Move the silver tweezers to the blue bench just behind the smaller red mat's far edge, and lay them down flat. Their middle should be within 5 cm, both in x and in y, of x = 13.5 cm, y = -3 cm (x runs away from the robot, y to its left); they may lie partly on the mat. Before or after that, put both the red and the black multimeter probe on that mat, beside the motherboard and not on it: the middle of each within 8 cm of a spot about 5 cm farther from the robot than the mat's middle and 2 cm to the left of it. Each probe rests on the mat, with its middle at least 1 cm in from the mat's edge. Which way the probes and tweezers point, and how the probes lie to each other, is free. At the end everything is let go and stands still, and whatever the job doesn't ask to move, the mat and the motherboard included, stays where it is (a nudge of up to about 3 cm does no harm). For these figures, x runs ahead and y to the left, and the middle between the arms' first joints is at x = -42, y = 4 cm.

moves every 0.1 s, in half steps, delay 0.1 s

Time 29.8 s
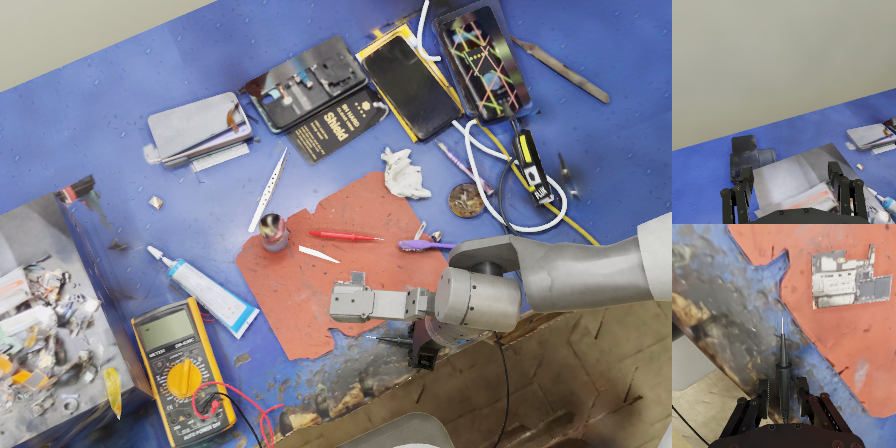C571 R528781303482598502511500599024e609676307 L393708301486527595599498515072e439726178

R502504501
R500502500500500500495
Re492490508
R500502500500500500481e492490509
R500500504501500498483
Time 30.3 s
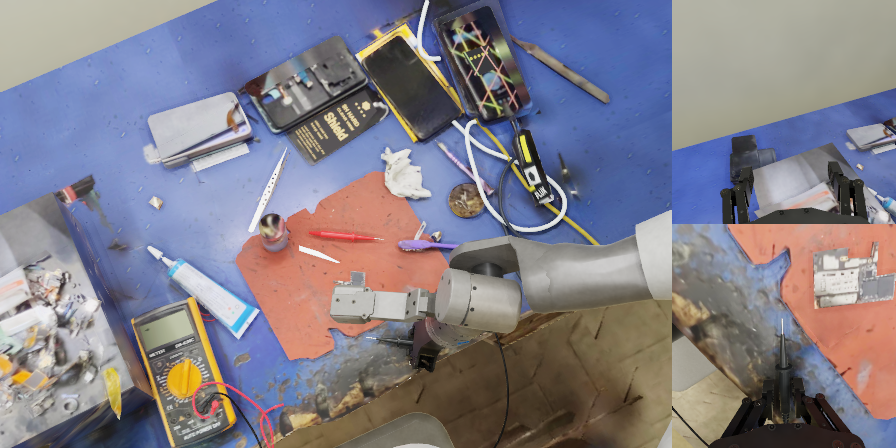C571 R528782303482598502511500599014e608675308 L393708301486527595599498515072e439726178

R501500503500500500487
R501500503500500500488
R501486503500500500488
R501472503
R498446504
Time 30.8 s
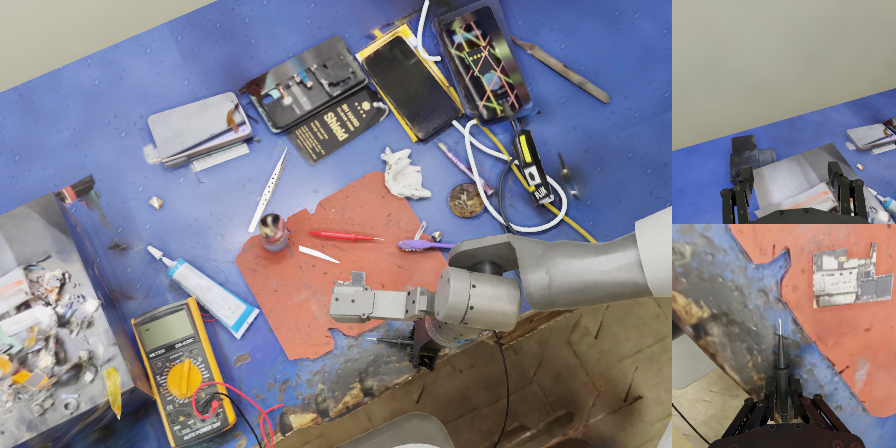C571 R528779303483598501511501599014e609673308 L393708301486527595599498515072e439726178

R500428504
R497450507
R498482506e502486501
hold
hold
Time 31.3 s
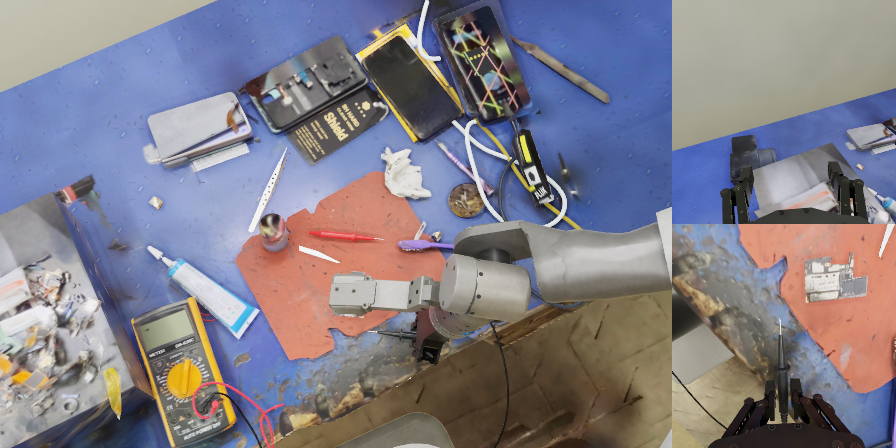C571 R528770303483598502511500599014e611669307 L393708301486527595599498515072e439726178

hold
hold
R487500525
R475498548500496500490
R469496567503492499490
R467496571503490499490
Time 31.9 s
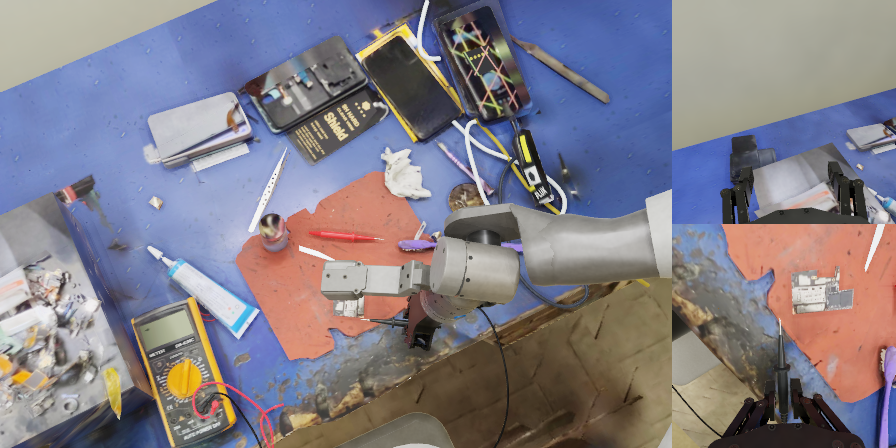C571 R524770310482598500508501600014e607668310 L393708301486527595599498515072e439726178

R470498565502490501490
R470500565502490501490
R469502567501490498490e449474526
R470500565503490499490e450474524
R472500569503488499490
